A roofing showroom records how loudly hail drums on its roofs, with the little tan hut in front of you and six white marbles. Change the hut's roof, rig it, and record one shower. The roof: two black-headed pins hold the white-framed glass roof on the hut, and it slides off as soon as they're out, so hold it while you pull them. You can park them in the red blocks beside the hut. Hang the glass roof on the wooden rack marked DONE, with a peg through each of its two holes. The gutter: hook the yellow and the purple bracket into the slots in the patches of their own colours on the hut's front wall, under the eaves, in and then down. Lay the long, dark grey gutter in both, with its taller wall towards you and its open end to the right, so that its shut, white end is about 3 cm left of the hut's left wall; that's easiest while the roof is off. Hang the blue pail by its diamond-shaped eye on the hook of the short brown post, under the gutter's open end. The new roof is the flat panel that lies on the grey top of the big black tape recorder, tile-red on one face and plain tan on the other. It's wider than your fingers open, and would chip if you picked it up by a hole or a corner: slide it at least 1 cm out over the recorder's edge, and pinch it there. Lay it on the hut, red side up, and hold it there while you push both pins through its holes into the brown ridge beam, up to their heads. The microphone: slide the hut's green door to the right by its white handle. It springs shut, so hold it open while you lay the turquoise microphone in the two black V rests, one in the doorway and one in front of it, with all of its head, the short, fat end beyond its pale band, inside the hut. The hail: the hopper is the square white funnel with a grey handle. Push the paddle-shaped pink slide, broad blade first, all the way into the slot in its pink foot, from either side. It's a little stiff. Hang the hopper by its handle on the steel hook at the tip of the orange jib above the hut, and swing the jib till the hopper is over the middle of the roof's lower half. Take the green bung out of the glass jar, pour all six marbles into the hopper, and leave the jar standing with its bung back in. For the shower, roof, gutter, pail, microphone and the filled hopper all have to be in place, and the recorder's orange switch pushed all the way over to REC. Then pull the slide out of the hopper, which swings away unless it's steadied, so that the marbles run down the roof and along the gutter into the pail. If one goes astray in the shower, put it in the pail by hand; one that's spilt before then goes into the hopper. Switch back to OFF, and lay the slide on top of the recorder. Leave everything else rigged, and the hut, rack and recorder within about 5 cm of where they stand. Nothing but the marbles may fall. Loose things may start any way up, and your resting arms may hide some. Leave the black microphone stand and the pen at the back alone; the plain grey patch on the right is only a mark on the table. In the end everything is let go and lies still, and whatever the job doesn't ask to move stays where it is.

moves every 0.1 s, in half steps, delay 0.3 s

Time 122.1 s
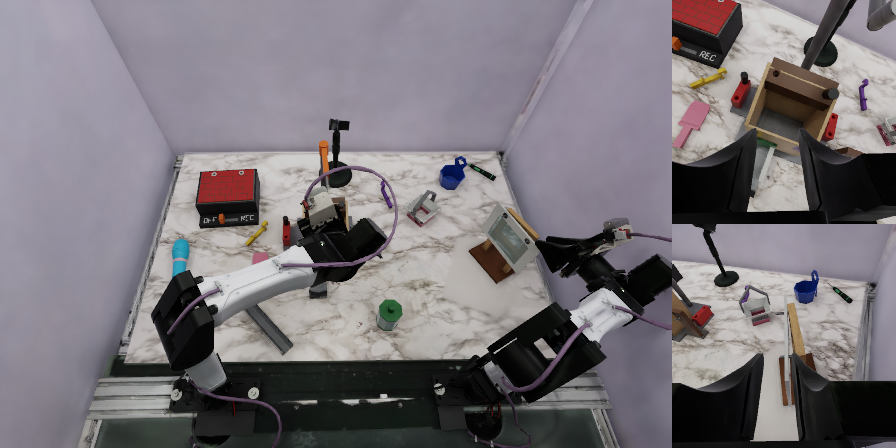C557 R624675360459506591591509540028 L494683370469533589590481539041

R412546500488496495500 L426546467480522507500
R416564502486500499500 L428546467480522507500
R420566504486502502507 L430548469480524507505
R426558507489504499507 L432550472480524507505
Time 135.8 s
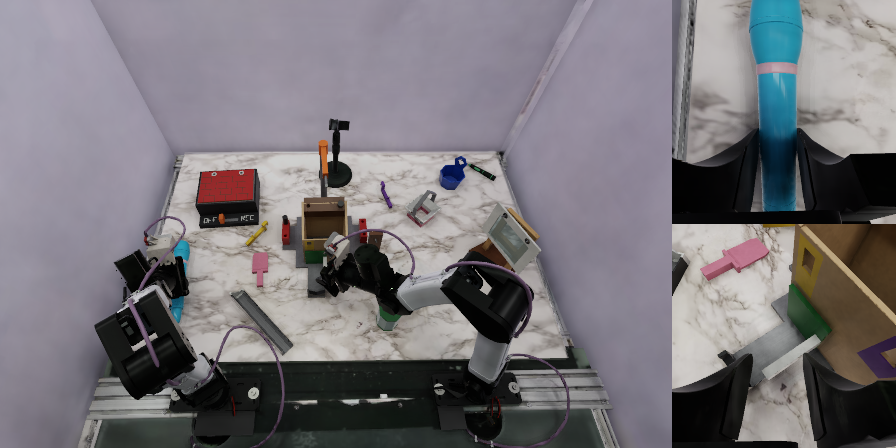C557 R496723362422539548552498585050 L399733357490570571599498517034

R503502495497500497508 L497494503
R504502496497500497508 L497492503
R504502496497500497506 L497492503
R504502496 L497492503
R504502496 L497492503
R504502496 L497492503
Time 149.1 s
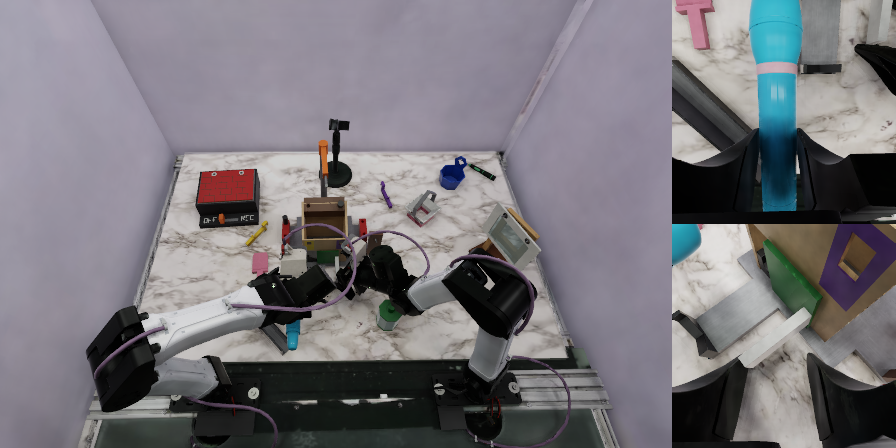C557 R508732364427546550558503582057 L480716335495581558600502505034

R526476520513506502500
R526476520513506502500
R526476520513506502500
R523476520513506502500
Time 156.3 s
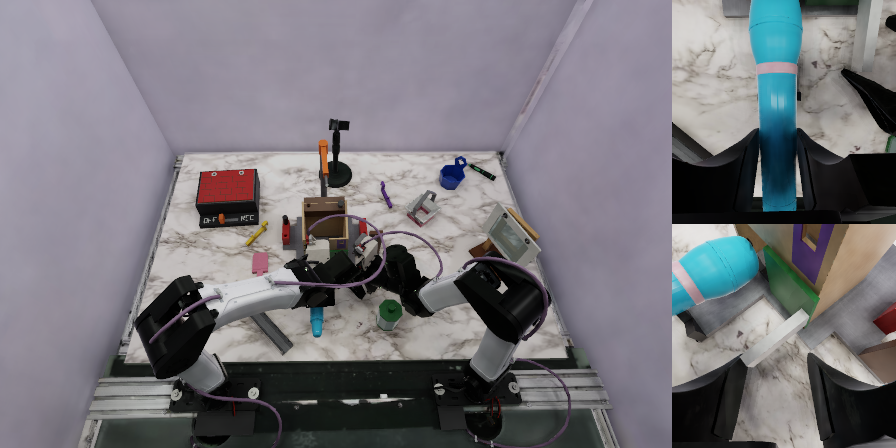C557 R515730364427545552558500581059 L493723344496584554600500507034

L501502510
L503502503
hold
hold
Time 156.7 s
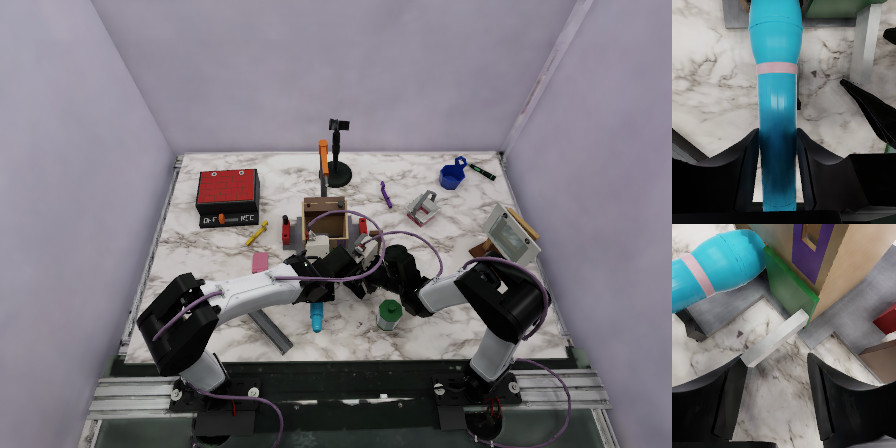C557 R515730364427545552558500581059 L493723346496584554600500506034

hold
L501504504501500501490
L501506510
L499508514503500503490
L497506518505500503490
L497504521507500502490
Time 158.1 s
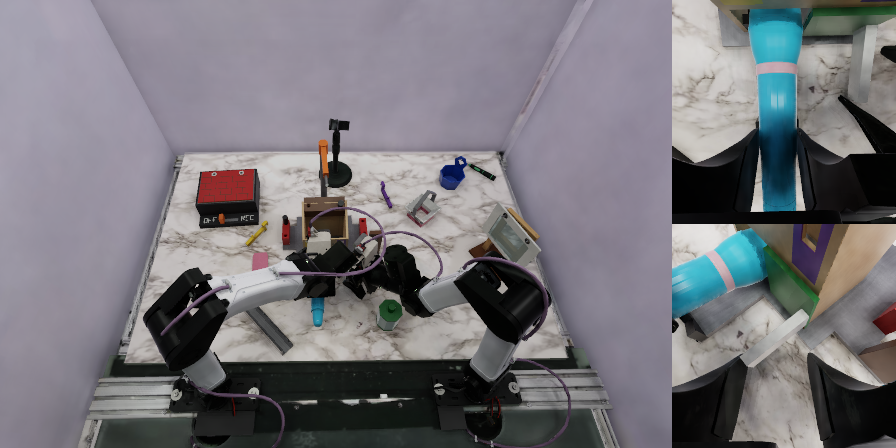C557 R515730364427545552558500581059 L494725351496582556600501505034

L486508518505498506490
L486510520505498506490
L487510522507498505490
L487512522507498505490
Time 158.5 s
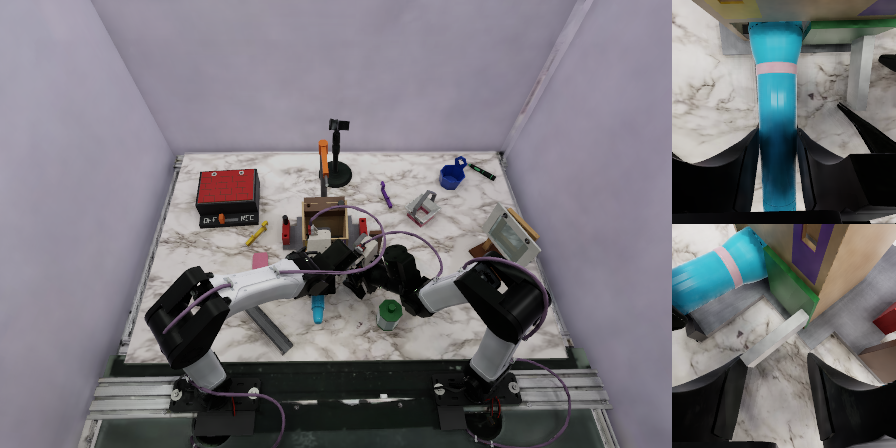C557 R515730364427545552558500581059 L494725353496582558600501505034

L487512519505498506490
L487512519504500504490
L489510518505500503490
L489510521505500503490
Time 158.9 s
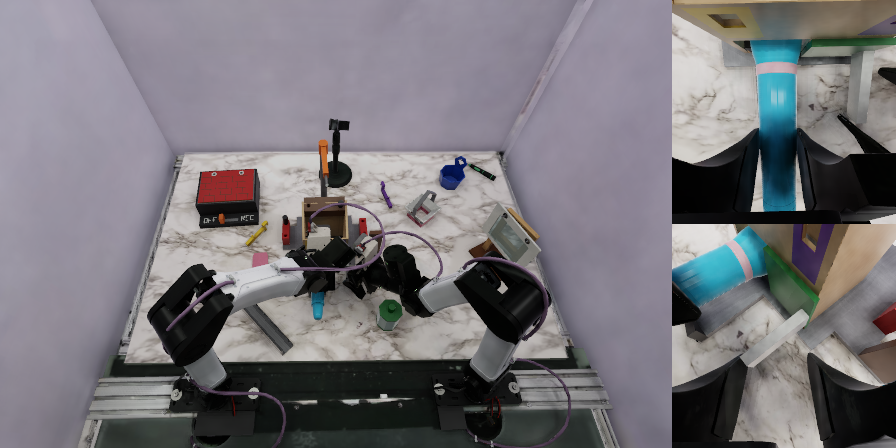C557 R515730364427545552558500581059 L493726356496580560600501506034

L490510519505500503490
L491512514
L492510512
L493508514505500503490
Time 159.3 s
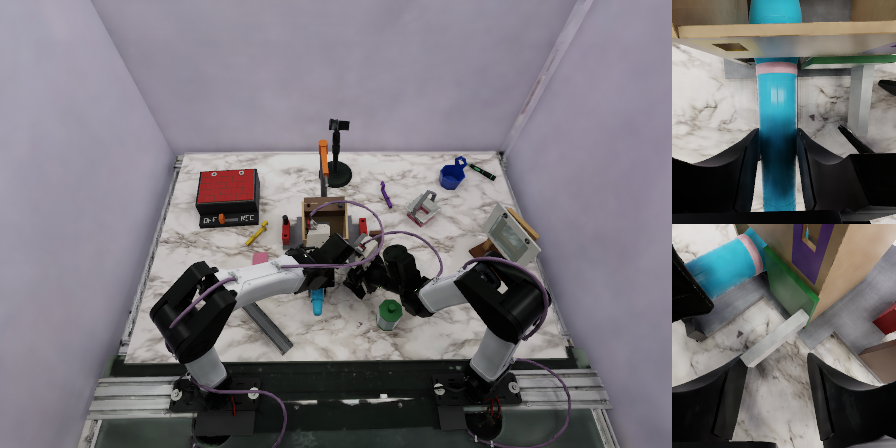C557 R515730364427545552558500581059 L493726359496579561600500505034

L492508512
L493502514
L493498514506498500490
L495494515506496500490
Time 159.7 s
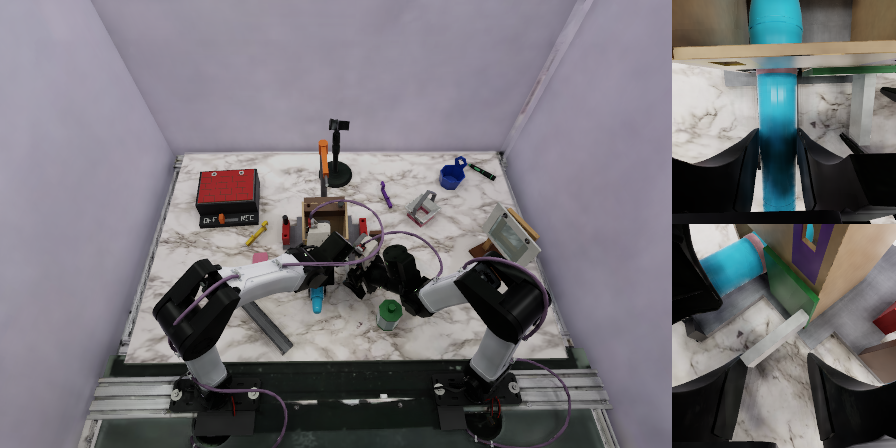C557 R515730364427545552558500581059 L493727361497578562600501505034

L496494514506496500490
L496496511506496500490
L498496510
L497496508
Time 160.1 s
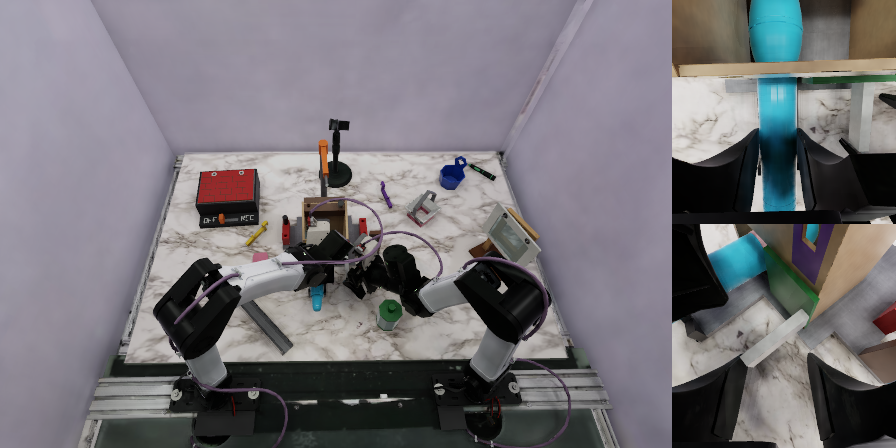C557 R515730364427545552558500581059 L493727362497578563600500505034

L497496508
L497496508
L495496507
L495496507
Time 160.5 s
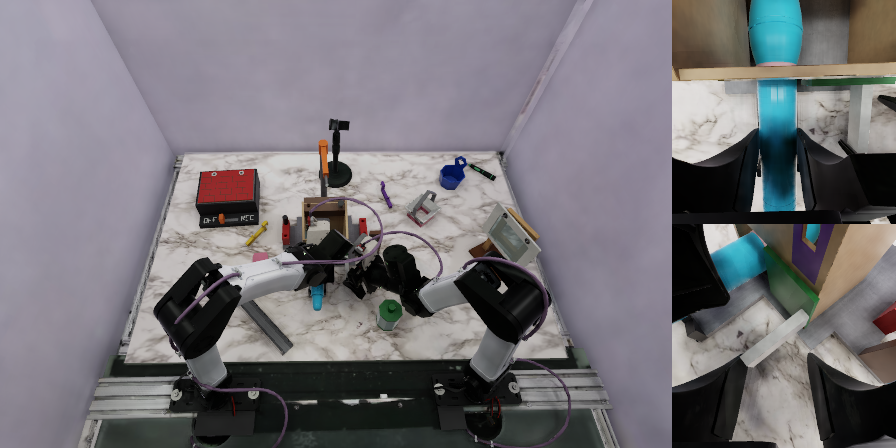C557 R515730364427545552558500581059 L493727363497578563600500505034

L497496508
L497496508
L497496508
L497496508
L497494508
L495494507
L497496505
L497496505
L497496505
L497498503
L497496503
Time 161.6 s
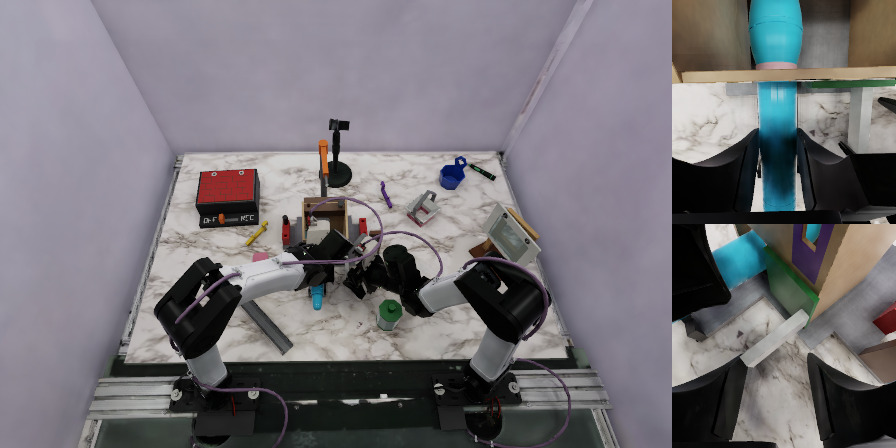C557 R515730364427545552558500581059 L493727363496577564600500505034

L497496503
L497498503
L497498503
L497498503
L497498503
L497498503
L497498503
L499504501503500500490
L500510500506500500490
L499516499508500501490
L496524493507500502490
L492528491508500503490
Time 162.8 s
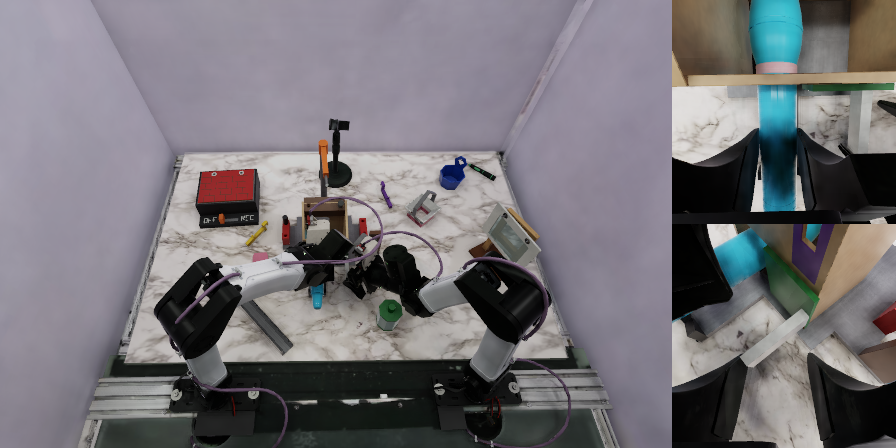C557 R515730364427545552558500581059 L493726364496576565600500506034

L495526491508500503490
L496522493507500502490
L496518493
L496516493
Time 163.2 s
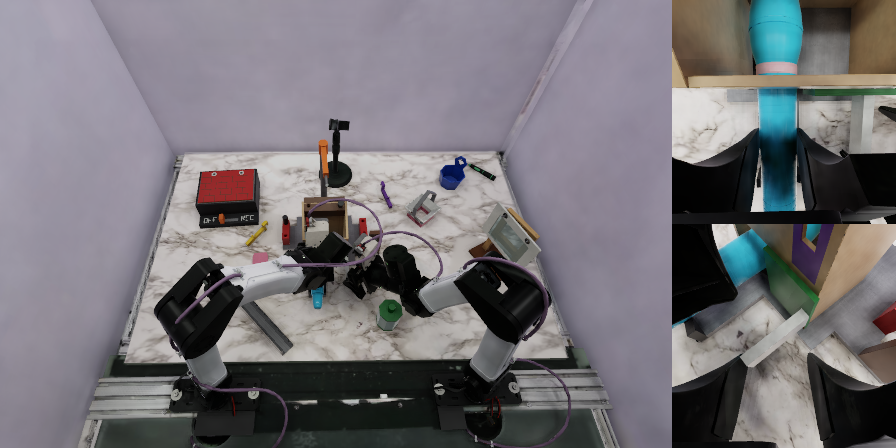C557 R515730364427545552558500581059 L493728365496573568600499507034

L496514493
L496514493
L495514491
L496514493
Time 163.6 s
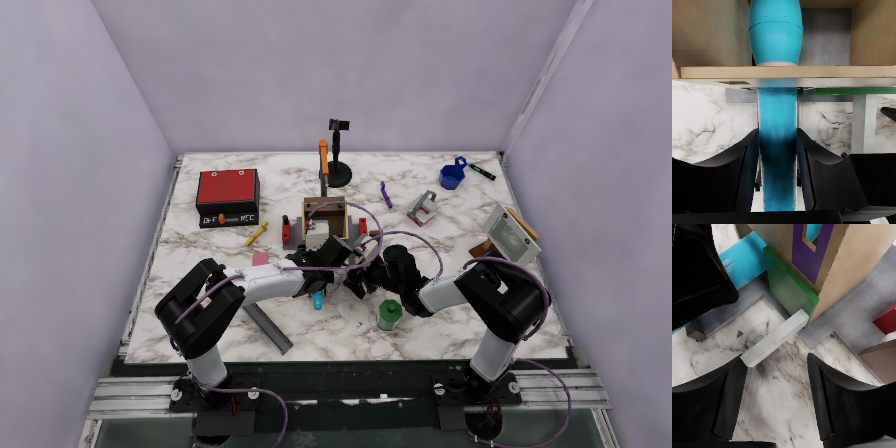C557 R515730364427545552558500581059 L493729365496572570600499507034

L496512493
L496510493
L496510493
L496510493
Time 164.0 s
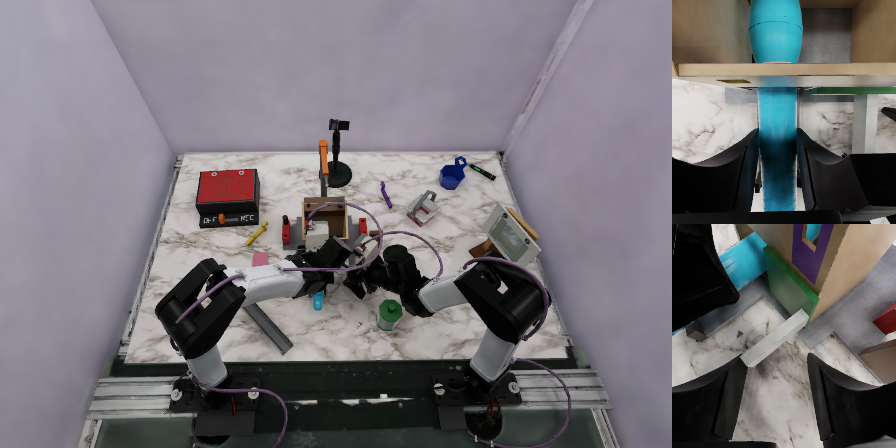C557 R515730364427545552558500581059 L493729365496571570600499507034

L496508493
L496508493
L499504493
L499504493
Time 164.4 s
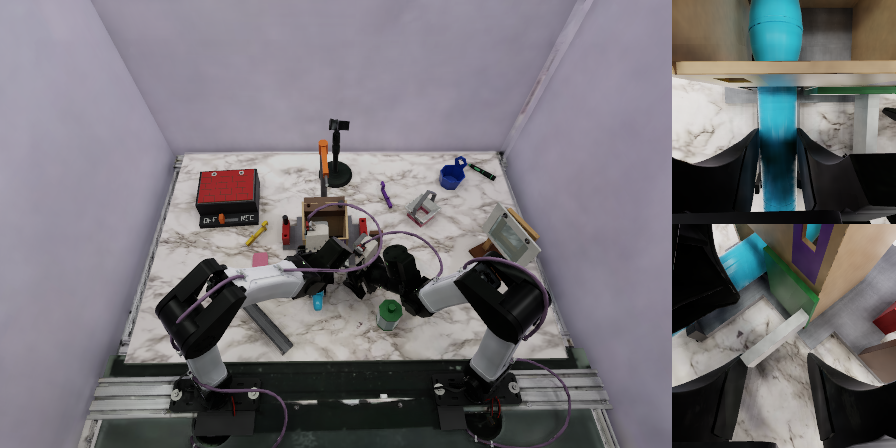C557 R515730364427545552558500581059 L492730365496571570600499507034

L499504493
L499504493
L499504493
L499504493
L499504493
L498504494
L498504494
L498504494
L498504494
L498504494
L498504494
L498504494
L498504494
L498504494
L498504494
L498504494497502503514
L498504494
L498504494
L500498500499500499492
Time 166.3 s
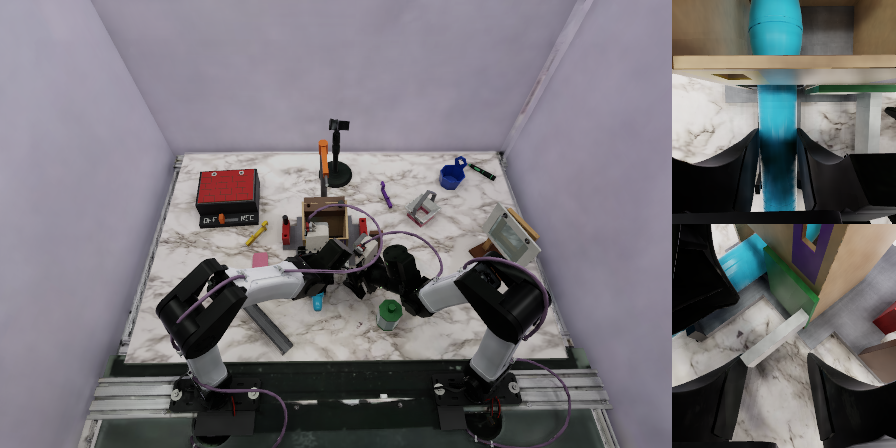C557 R515730364427545552558500581059 L492730364495571571600500507034

L505494506500500497490
L505492506500500497492
L502492506
L502492506
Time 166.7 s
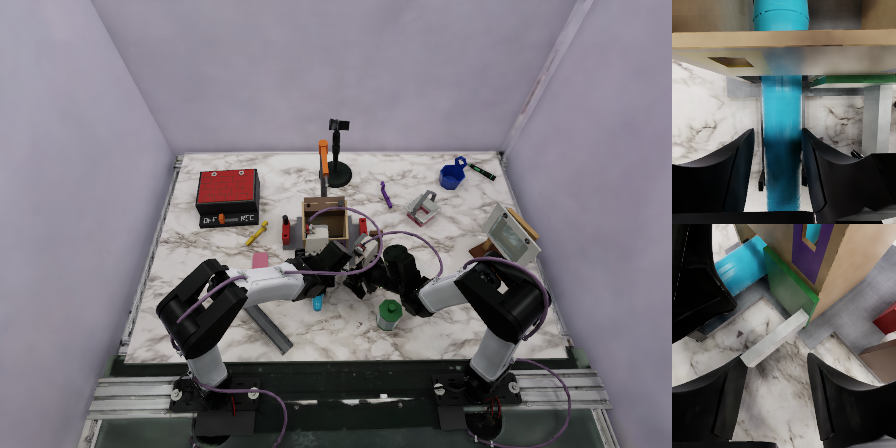C557 R515730364427545552558500581059 L492731363495572569600501506042

L502492506
L497484500499498501514
L492476494497498503514
L495446488499498501511
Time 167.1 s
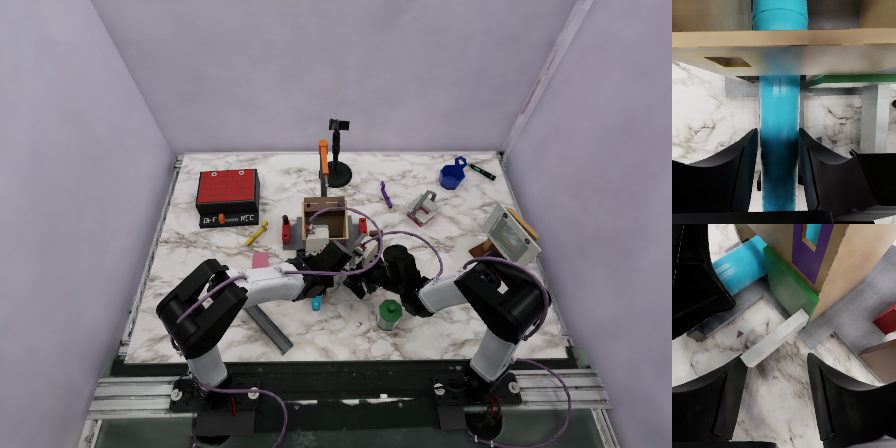C557 R515730364427545552558500581059 L492731363495572569600501506038

L506414489
L516394488506502495500
L522388489508508491500
L503404503509522492495
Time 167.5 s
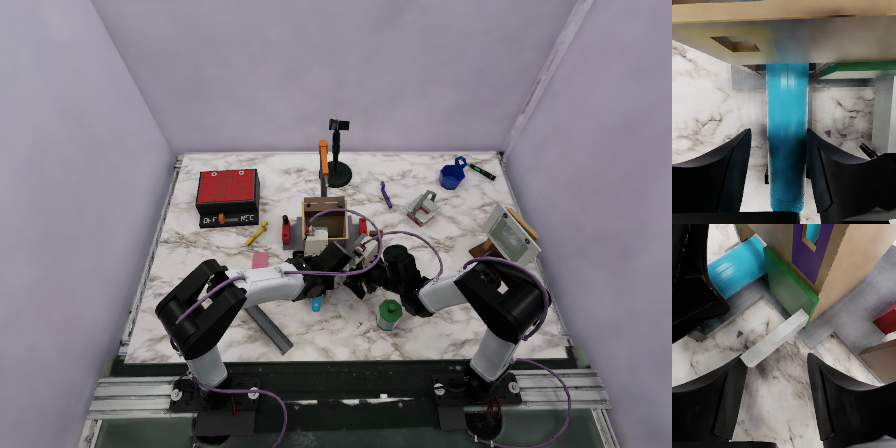C557 R515730364427545552558500581059 L490731360493574567600505506052

L483420517509536492495
R494500500500502500500 L464432537512546492492
R490500501500504500500 L446446550515550492500
R487500501 L460456549516546491500
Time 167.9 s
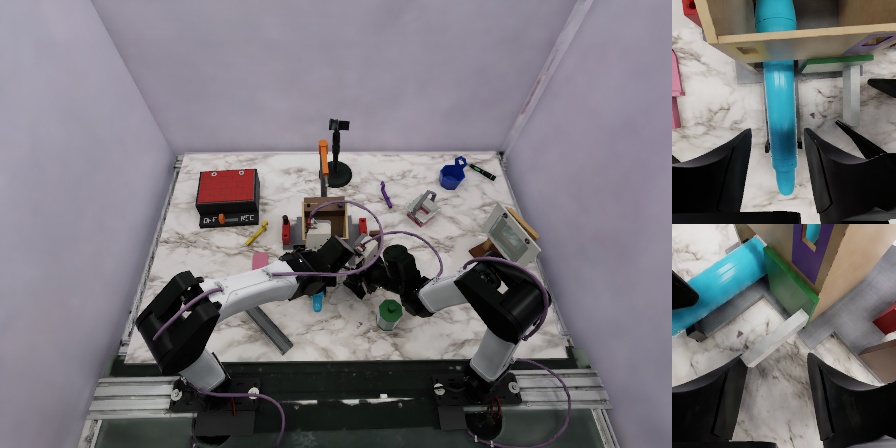C557 R515730364427545552558500581059 L492718358499573569600502499049

R483500499 L466462549518546490500
R477500499500506500500 L466464552519548488500
R476500497 L470468548518542490500
R472494495497504500500 L461470553520540490494
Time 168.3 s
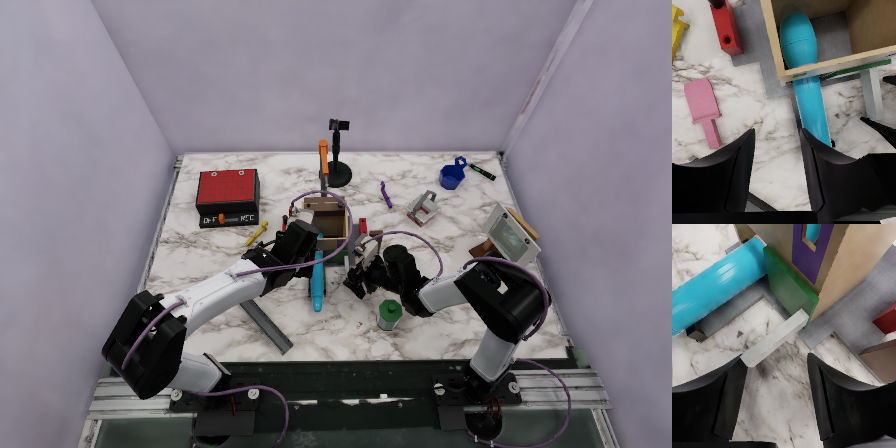C557 R515730364427545552558500581059 L480713363510571569599501484043

R469486492496502498500 L464472553522542491494
R468484491 L469476546520540490500
R472472490495498497500 L461480550522538491500
R478462487494498500500 L463486552522540491500
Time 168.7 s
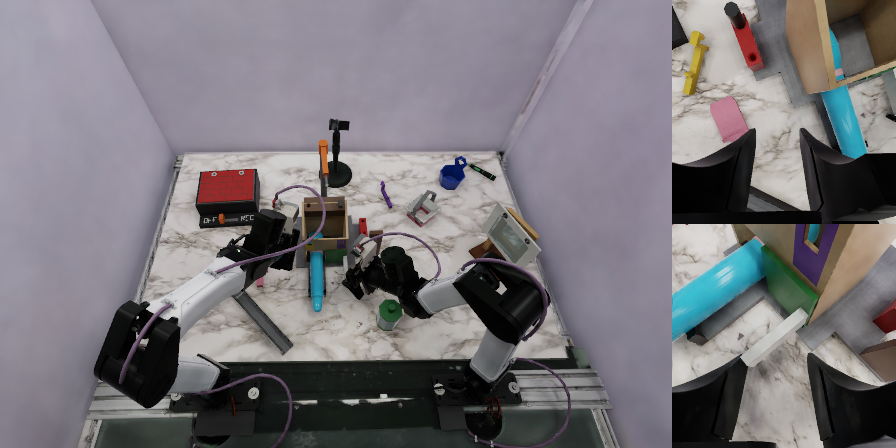C557 R514730364429545554560499580059 L471713369521570568596500471040

R480460486494496500500 L466492549520538493500
R478456484494496500500 L460490557522538494500
R477458483494496500500 L462482563524540494500
R477460483494496500500 L460470570527538495500
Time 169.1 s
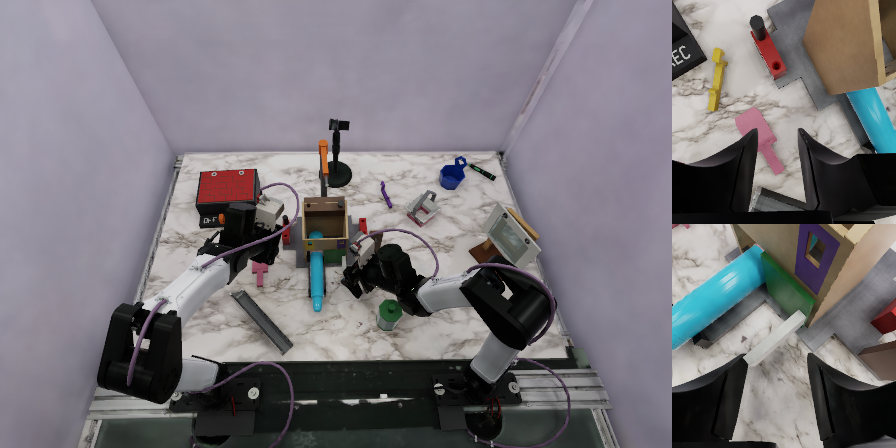C557 R514727364431547555562499579059 L461714374530567568592500460038

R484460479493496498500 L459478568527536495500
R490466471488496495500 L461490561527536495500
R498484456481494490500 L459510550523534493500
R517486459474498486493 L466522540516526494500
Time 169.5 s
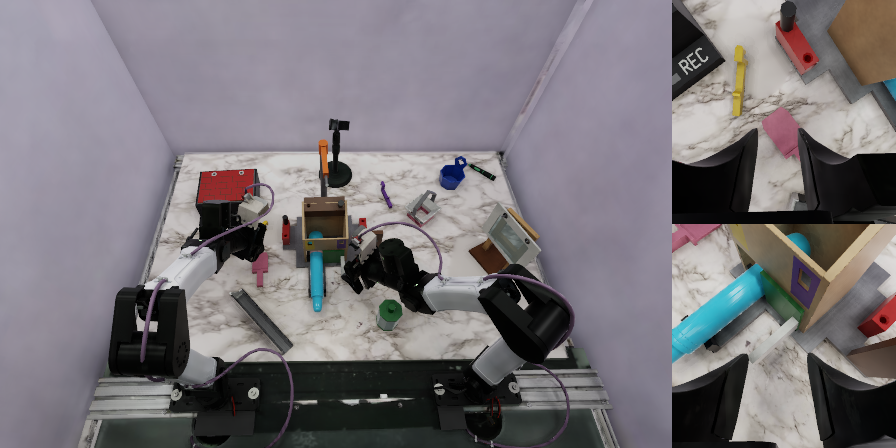C557 R514719365432546557563498577059 L451718379538566564587499450038

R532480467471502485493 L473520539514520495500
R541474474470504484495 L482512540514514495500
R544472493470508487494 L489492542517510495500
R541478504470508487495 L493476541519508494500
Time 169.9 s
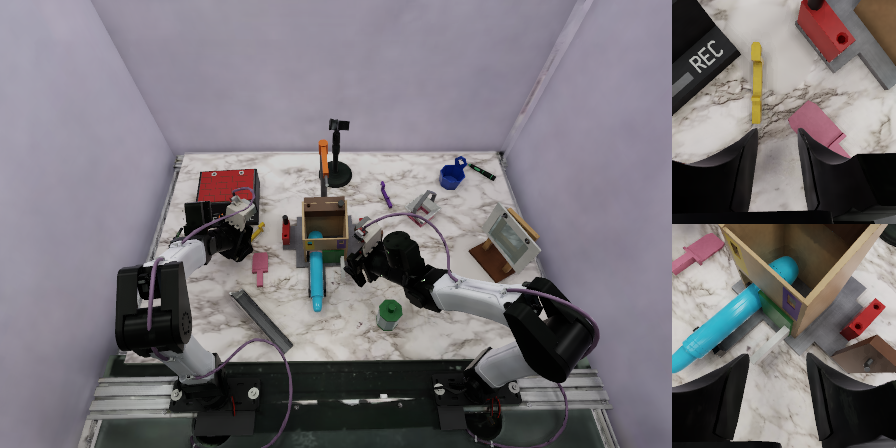C557 R516710365433545559565497576055 L442727382544566561582497443038

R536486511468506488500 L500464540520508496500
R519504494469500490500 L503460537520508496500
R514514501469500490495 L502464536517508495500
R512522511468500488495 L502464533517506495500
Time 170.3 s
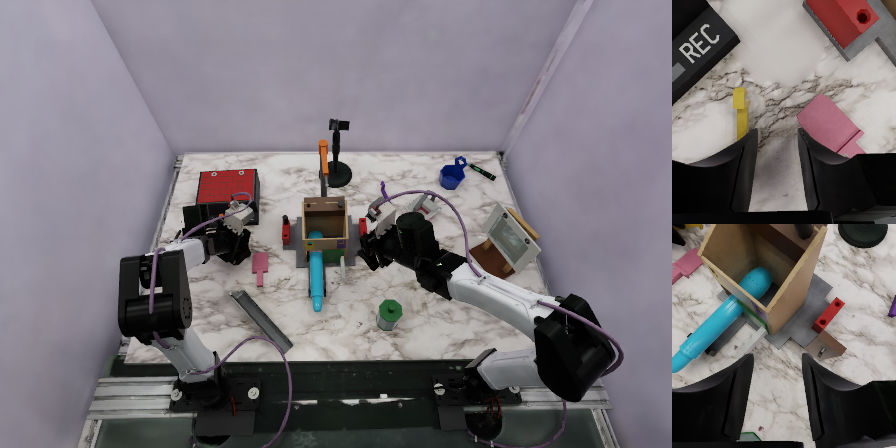C557 R524698370440548564572498569047 L440731382545567559581497441038

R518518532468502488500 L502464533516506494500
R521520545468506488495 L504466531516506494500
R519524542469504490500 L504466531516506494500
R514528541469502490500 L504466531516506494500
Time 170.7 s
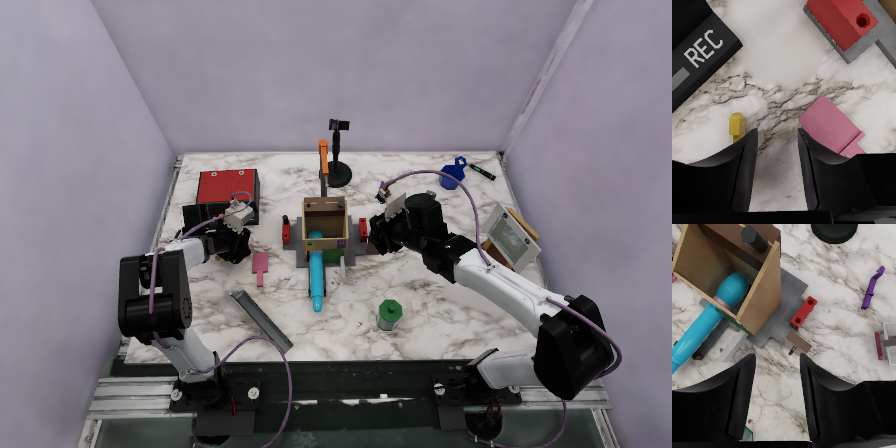C557 R531693377448553567578498562043 L440731383546566559581498441038

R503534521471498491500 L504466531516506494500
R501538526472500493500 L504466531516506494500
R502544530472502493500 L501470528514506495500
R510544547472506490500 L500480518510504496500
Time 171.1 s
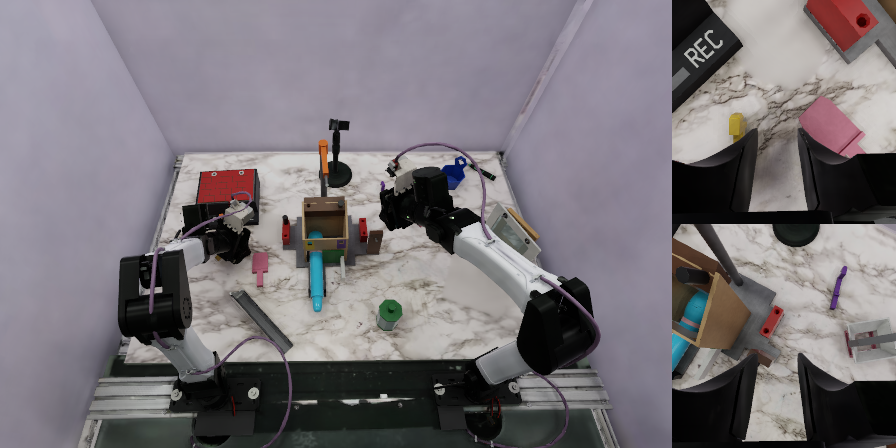C557 R538689390457557570585499553039 L440731383546566559580498441038

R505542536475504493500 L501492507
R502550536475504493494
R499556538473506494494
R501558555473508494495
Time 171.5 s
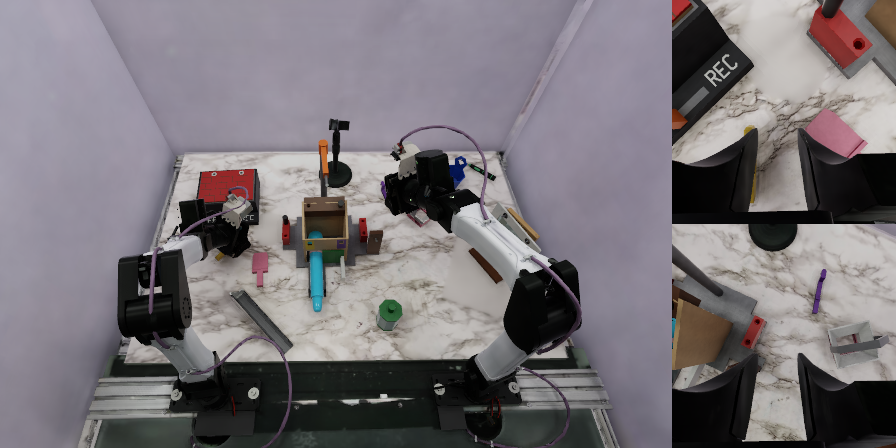C557 R543689400463560571588499547039 L441727387548561563579500439038

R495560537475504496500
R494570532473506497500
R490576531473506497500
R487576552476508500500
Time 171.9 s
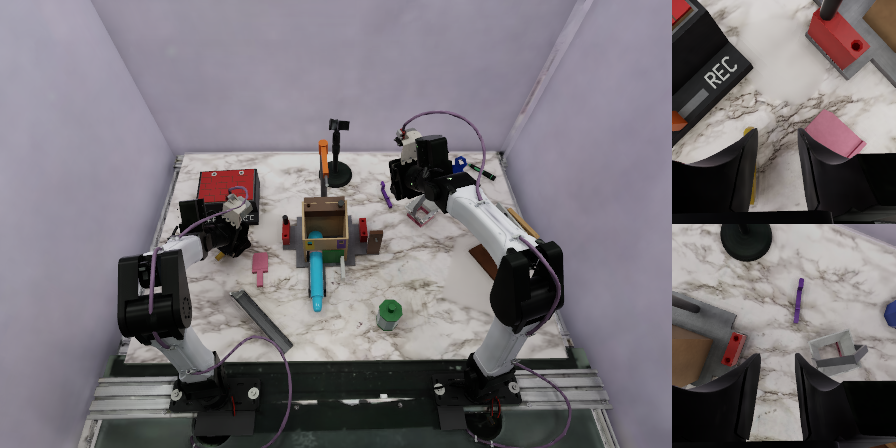C557 R547690411470563572592497540033 L441726387549561563579500439038

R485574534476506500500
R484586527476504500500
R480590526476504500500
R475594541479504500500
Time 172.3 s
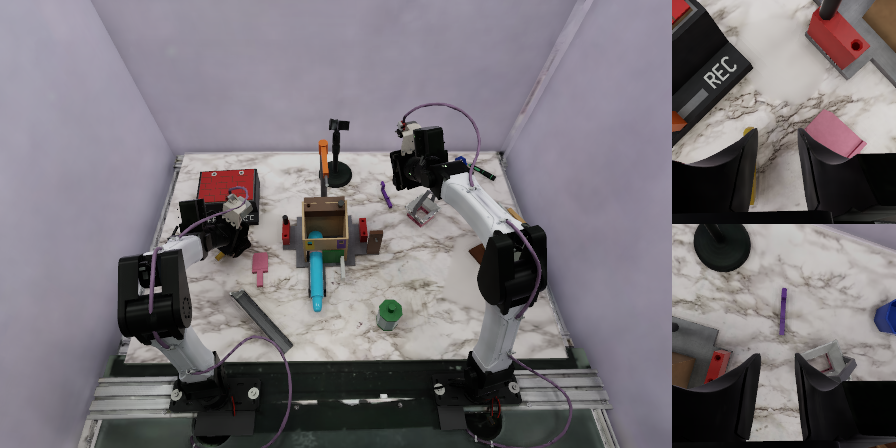C557 R550694421476565572594497534033 L441727387549561562579500438038

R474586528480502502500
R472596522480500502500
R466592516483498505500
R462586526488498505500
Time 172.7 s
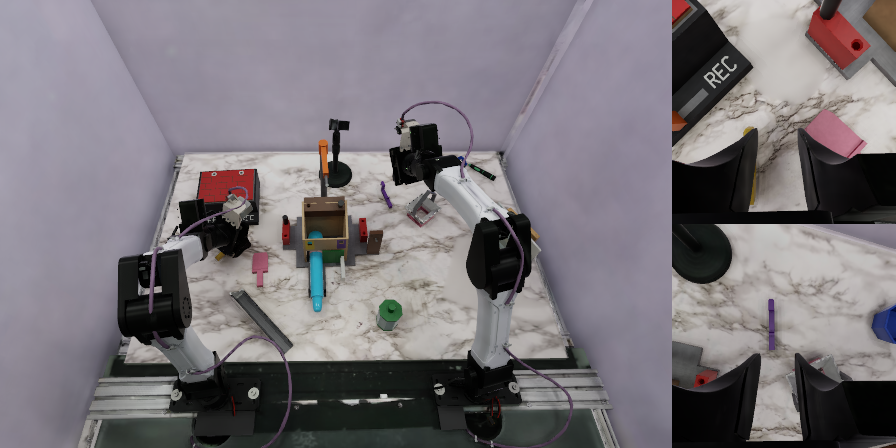C557 R551701430481567571595496529033 L441727387549561562579500438038

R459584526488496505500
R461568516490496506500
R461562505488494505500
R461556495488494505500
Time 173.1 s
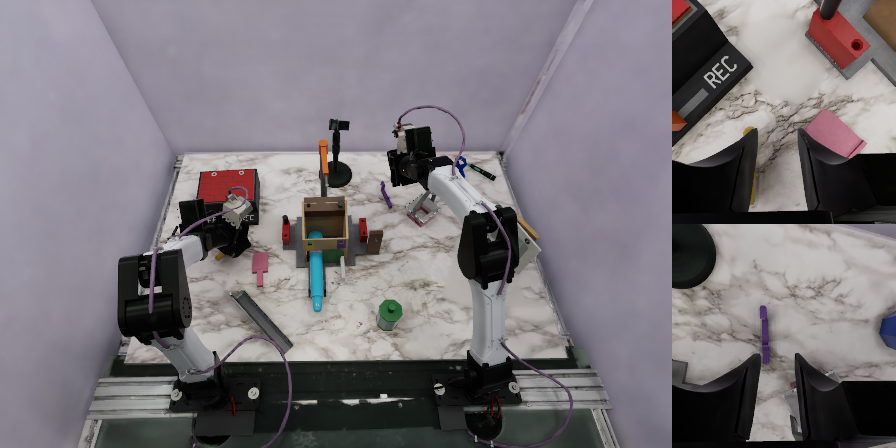C557 R552710435483570570596496527033 L441727387549561562579500438038

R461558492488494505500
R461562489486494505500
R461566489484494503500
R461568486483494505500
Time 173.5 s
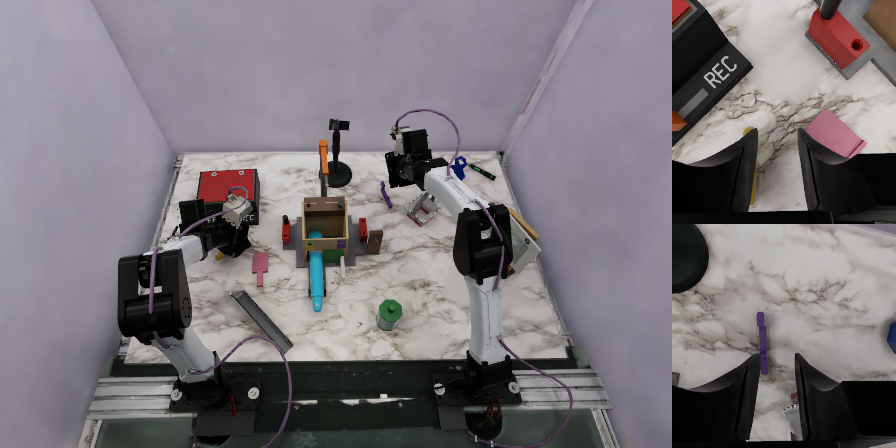C557 R551714437484570570596496527033 L441727387549561562579500438038

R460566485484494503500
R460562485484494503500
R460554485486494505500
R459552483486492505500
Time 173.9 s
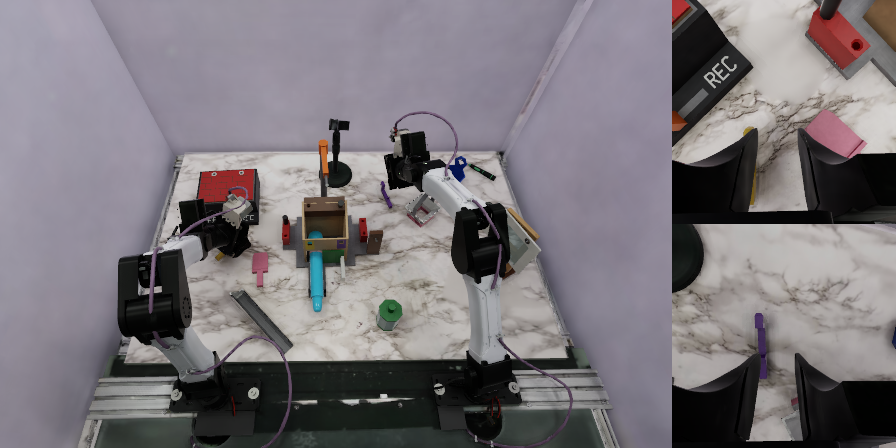C557 R551718438484571569596496527033 L441727387549561562579500438038

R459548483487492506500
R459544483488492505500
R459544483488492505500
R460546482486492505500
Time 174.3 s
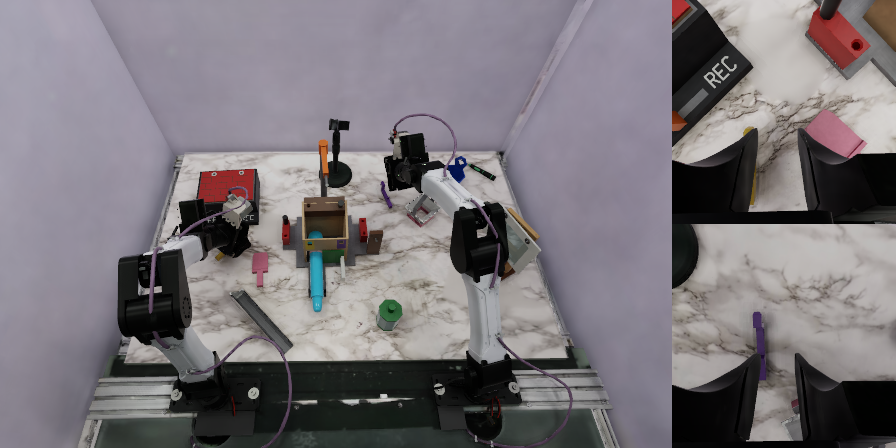C557 R551719438485572568596496526033 L441727387549561562579500438038

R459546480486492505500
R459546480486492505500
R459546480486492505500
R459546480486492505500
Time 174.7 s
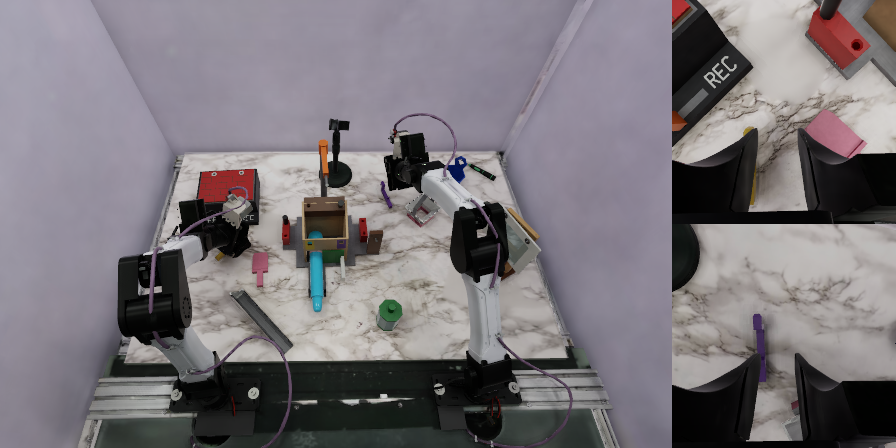C557 R551719438484571569596496526033 L441727387549561562579500438038

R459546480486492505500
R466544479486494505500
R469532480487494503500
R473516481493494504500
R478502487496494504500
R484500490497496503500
